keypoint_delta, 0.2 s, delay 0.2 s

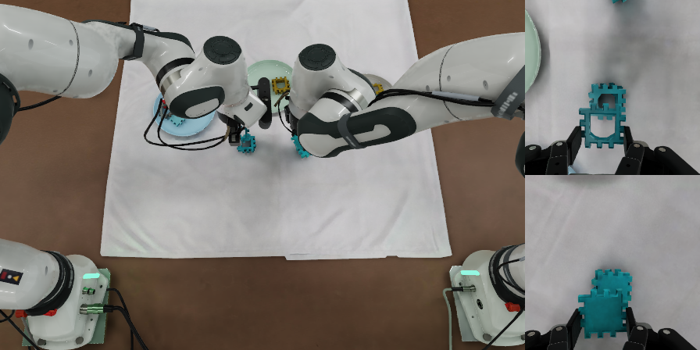R 87 961 453, 0 100 -2, 53 -1 -84, 51. L -88 945 469, 0 100 0, 4 0 -100, 50. Camera 1031, -2 94 34, 100 2 0

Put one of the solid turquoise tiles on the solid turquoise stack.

R507494495515499487489500520 L500500500499500519501500480
